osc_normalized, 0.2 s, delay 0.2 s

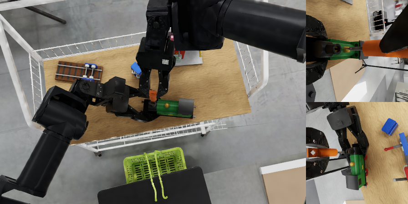R 399 -75 235, -41 15 -90, -39 -92 2, 19. L 390 -89 84, -28 -82 -50, -95 32 0, 48. Camera 205 -27 979, 23 -6 -97, -24 -97 0

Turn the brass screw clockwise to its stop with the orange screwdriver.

[-0.004, 0.007, -0.011, 0.004, 0.003, 0.009, 1.00, 0.000, 0.000, 0.000, 0.000, 0.000, 0.000, 0.88]
